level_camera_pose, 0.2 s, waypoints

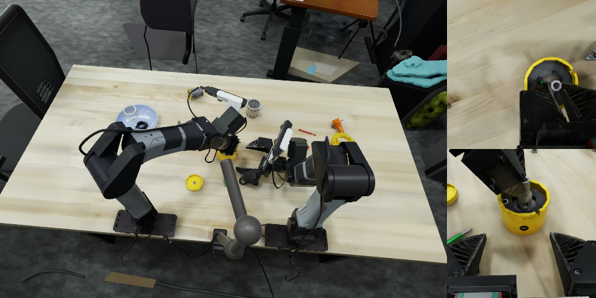R 93 800 429, -85 34 40, 42 0 91, 92. L 33 763 469, 21 86 47, 90 1 -43, 14. Camera 846, 2 87 50, 100 -2 0
R523700357415534540542500591092 L508691367521586547590501457014

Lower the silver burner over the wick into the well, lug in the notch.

R523700357415534540542500591093 L508690366522586545590501455008
